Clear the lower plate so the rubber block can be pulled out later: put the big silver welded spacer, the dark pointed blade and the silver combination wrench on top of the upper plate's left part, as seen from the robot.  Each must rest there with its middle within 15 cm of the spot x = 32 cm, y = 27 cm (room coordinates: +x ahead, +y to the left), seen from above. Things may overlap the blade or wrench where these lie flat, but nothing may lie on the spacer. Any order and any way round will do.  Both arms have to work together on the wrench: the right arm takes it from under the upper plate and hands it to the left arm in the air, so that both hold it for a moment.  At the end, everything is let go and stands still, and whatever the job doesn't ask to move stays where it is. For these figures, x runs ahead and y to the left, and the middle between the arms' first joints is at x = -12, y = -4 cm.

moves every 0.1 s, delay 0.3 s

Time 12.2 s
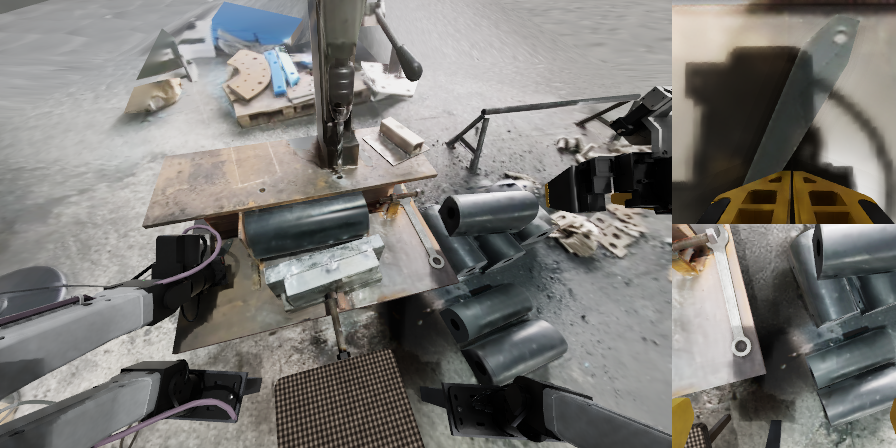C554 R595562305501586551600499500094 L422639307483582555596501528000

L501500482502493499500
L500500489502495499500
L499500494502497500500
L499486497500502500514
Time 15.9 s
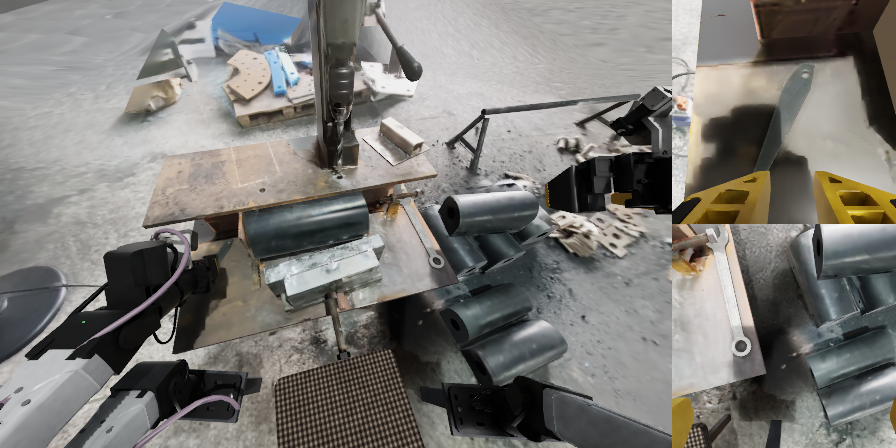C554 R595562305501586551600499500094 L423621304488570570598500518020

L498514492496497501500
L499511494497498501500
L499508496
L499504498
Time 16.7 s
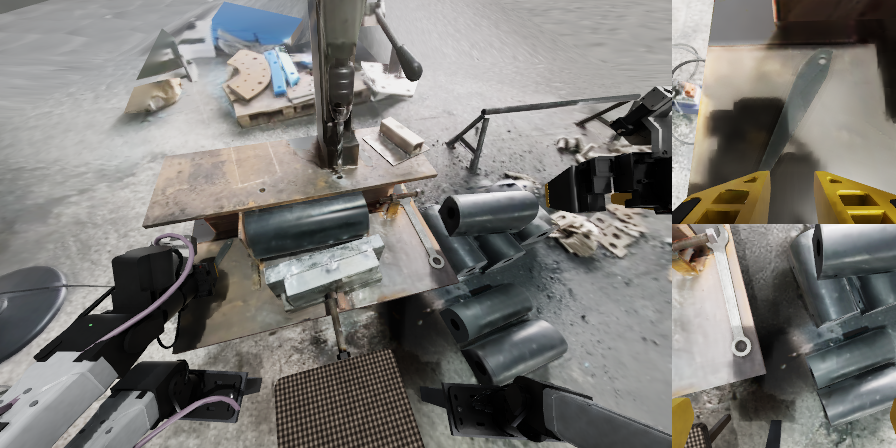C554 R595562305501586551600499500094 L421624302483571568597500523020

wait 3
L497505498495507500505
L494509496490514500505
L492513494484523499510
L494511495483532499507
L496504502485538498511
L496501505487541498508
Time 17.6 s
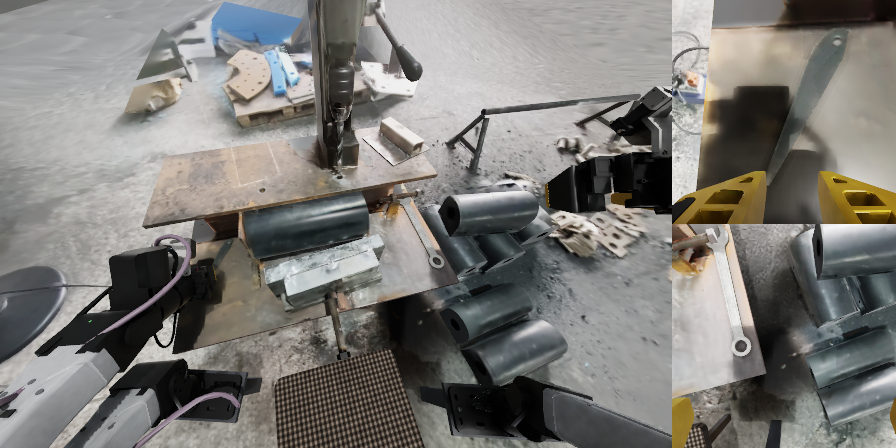C554 R595562305501586551600499500094 L418631298486580558598503519028

L501502518491533499505
L504504530496524500500
L506501535500515501500
L506498536502508501500
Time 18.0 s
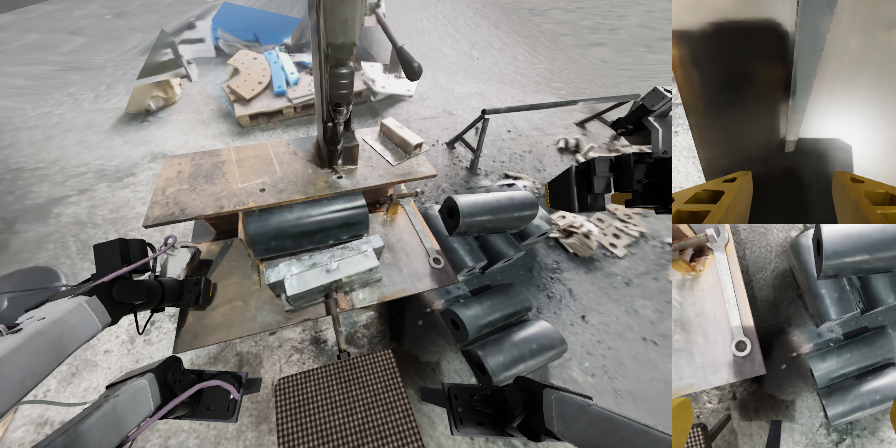C554 R595562305501586551600499500094 L415638294505593536599499489039

L505500528502504500500
L503503522
L501503512
L500500500500500500500
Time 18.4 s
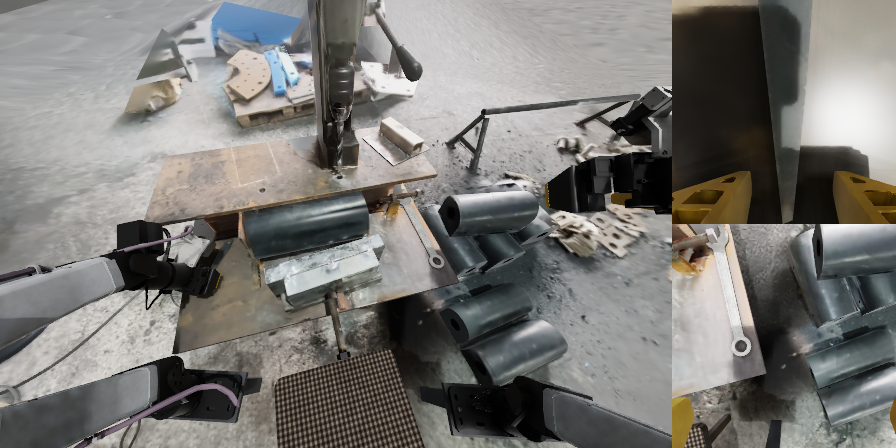C554 R595562305501586551600499500094 L417640303508594534597500477039

L500500500
L500500498
L500500498
L500501498499500500469
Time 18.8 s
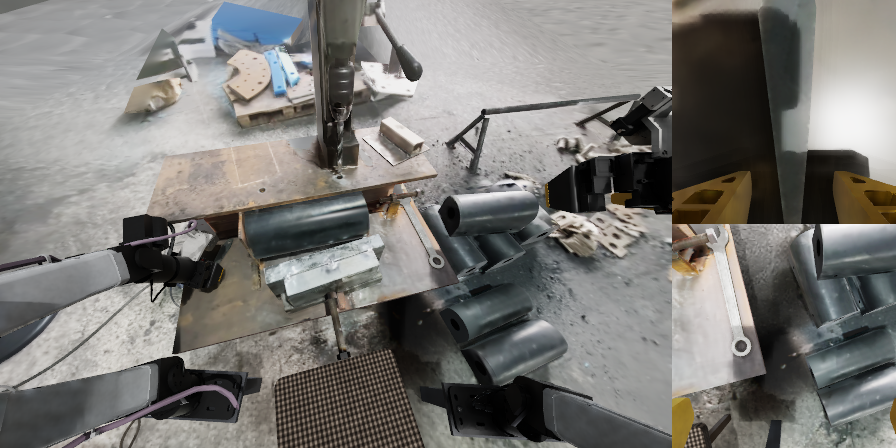C554 R595562305501586551600499500094 L417640306509593536597500476039

L500502498499500500469
L500502497499500500485
L500502498
L500502498
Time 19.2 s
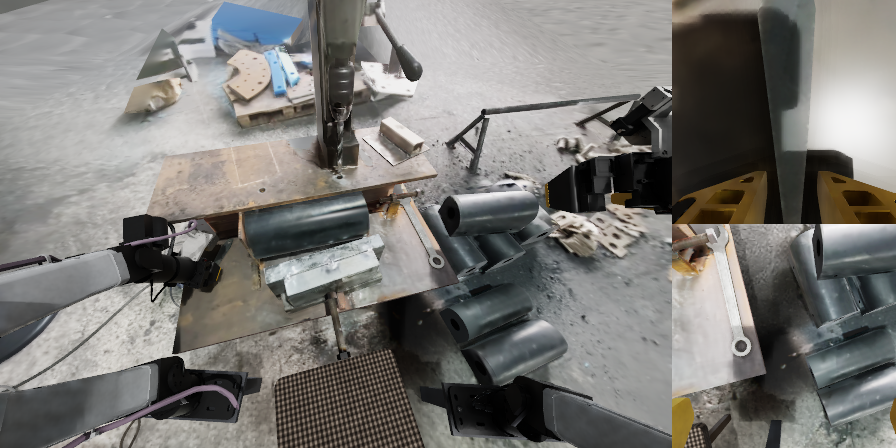C554 R595562305501586551600499500094 L417640306508593536597501476013

L500502498
L500502498500500500504
L500502498
L501502497
L501502498
L502501493499500500506
L502500488
L504495478
L505490470
L505472472502499499500
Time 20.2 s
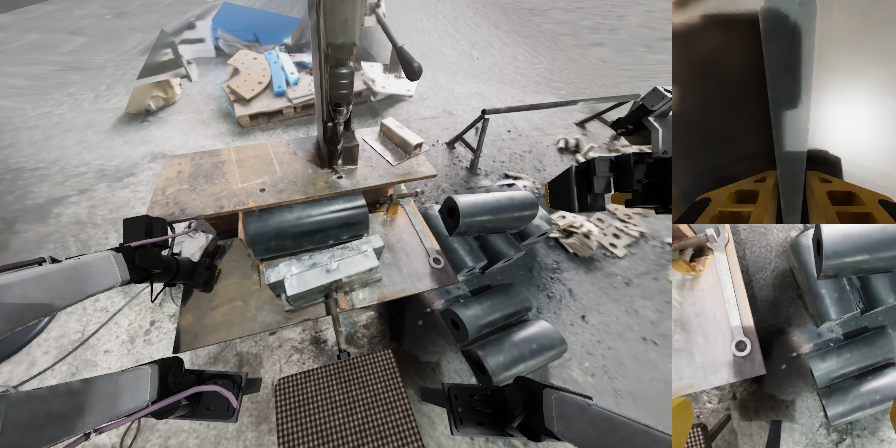C554 R595562305501586551600499500094 L417640305508593536597501476013

L503455479505497499500
L501446490509497500500
L500443499511497500500
L497455510511497501500
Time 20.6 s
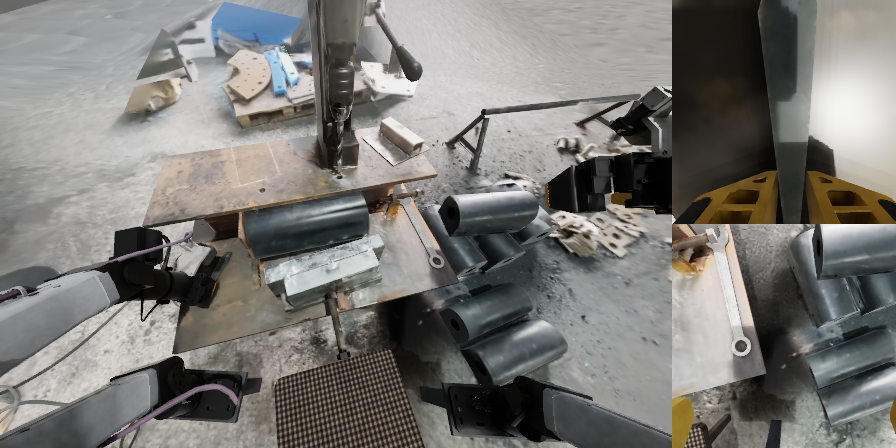C554 R595562305501586551600499500094 L420635291509595529598497478013

L497469513510498500500
L498481512507499499500
L499483510506499499500
L499483510506499499500
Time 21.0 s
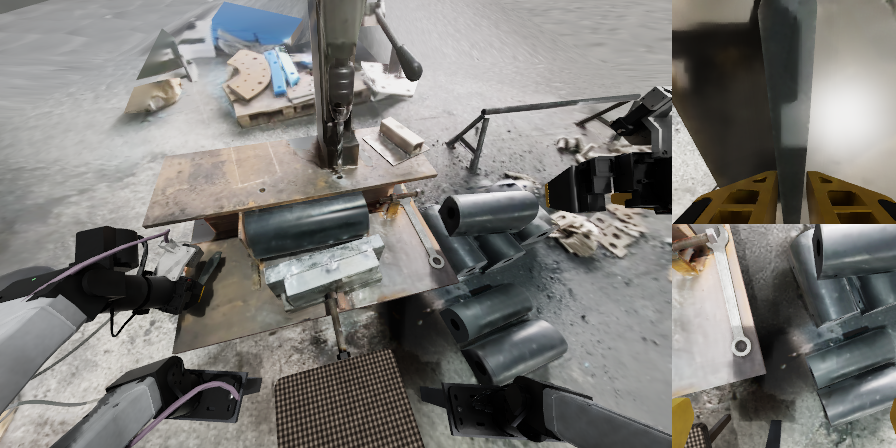C554 R595562305501586551600499500094 L420625289508594533598499480013

L499483510506499499500
L499486509506499499500
L500491506504500499500
L501495503
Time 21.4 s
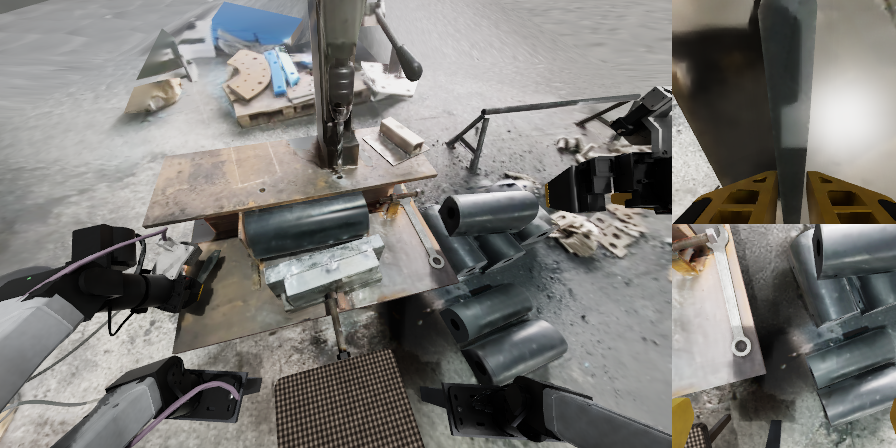C554 R595562305501586551600499500094 L420623290507593535598499481013

L500498502
hold
hold
hold
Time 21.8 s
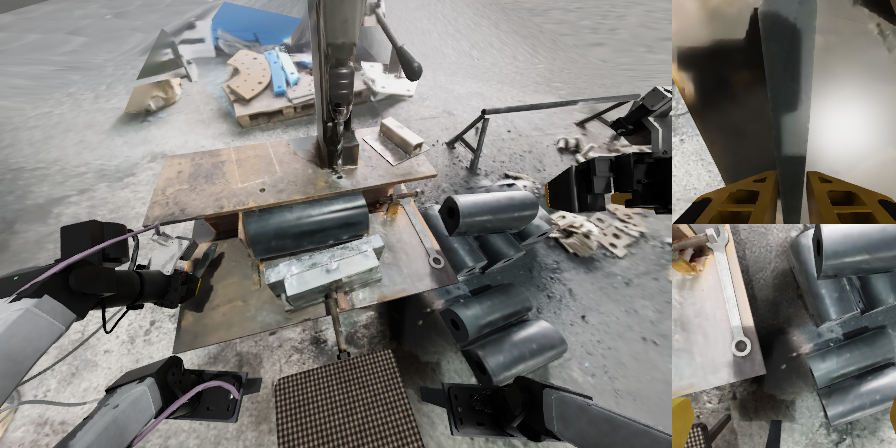C554 R595562305501586551600499500094 L420621291508592538598499481013

hold
L501488499500499501500
L502476498501497500500
L504455499504495501500
L505440499505493501500
L506432504506491502500
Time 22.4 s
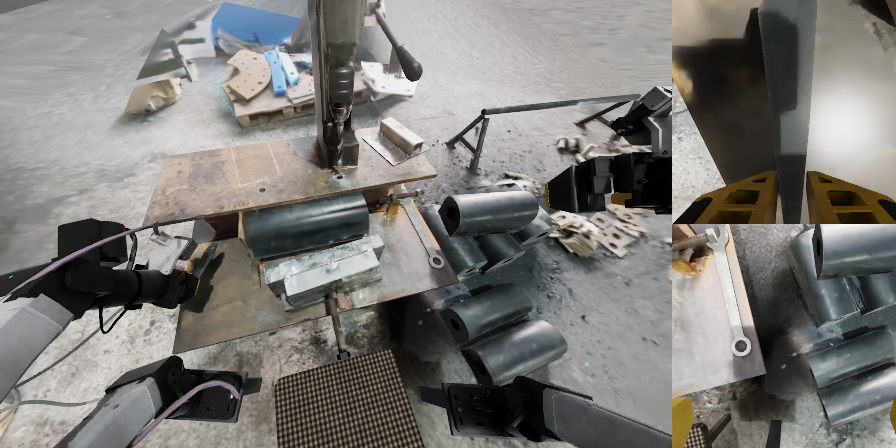C554 R595562305501586551600499500094 L420619290509592537598498482013

L506430509506489502500
L508448529502486501500
L509464548499483501500
L509491563493481500500
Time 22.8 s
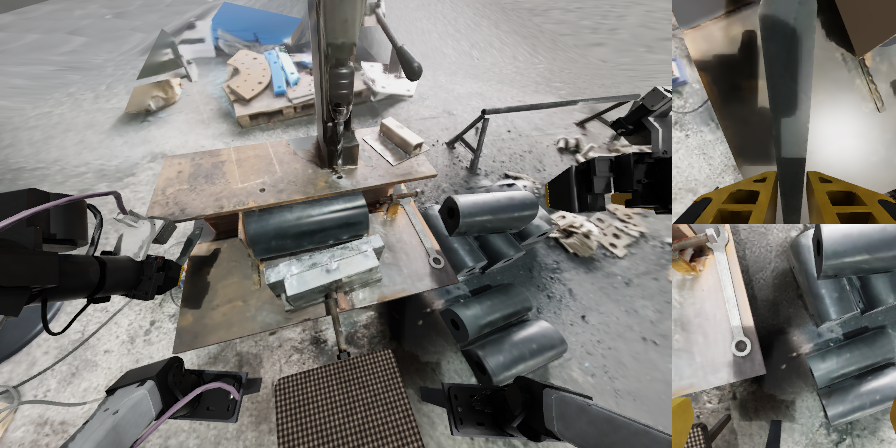C554 R595562305501586551600499500094 L424595290507590544599499487013

L507503569493479501500
L507504570495480502500
L507502570496480503500
L507501570498482503500
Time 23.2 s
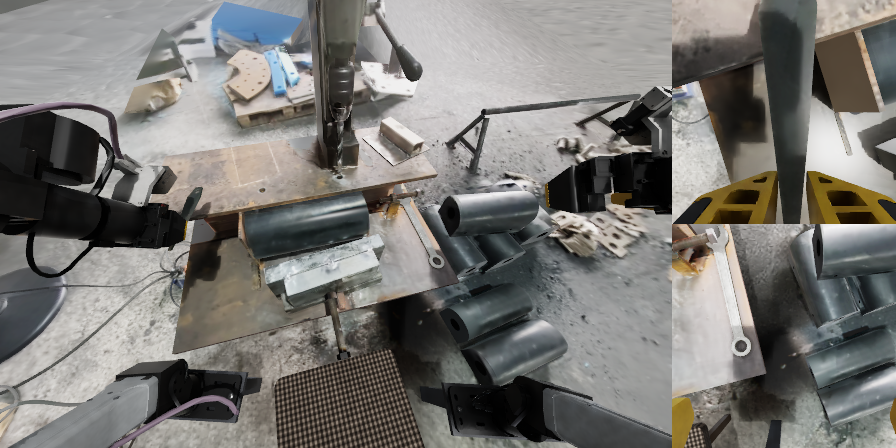C554 R595562305501586551600499500094 L429587310504591541600497498013

L507505568497483503500
L503518551497487503500
L500528538498490503500
L498531520499494504500
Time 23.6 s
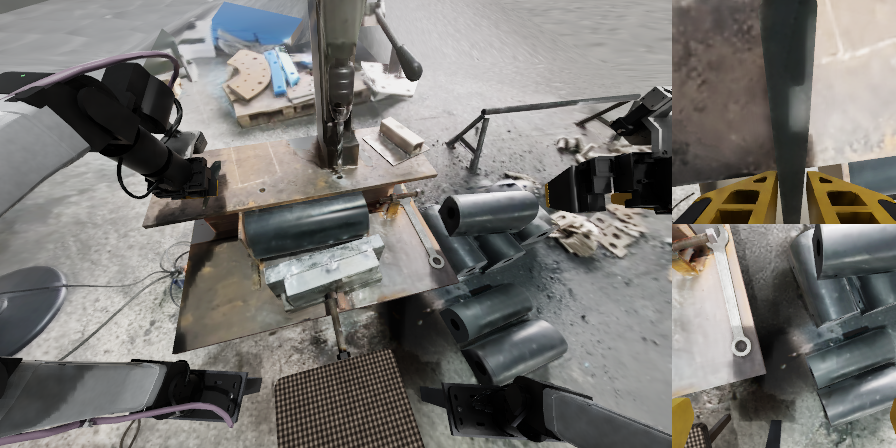C554 R595562305501586551600499500094 L433587332498593537599497512013

L498528512500496504500
L498521502499498504500
L498520495496499504500
L499515496497499504500
